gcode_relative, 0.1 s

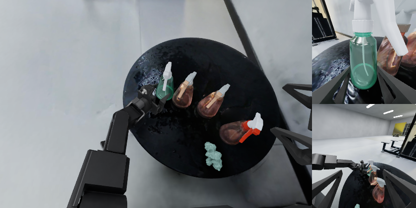R 459 -132 335, 57 82 -7, 82 -57 0, 99. L 667 62 52, 68 -72 -14, -72 -69 0, 63. Camera 372 117 573, 41 -5 -91, -6 -100 3

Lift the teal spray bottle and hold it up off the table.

T2 G91 G1 X-2.9 Y3.8 Z0.4 A0.0 B-0.2 C-0.1 S46.3
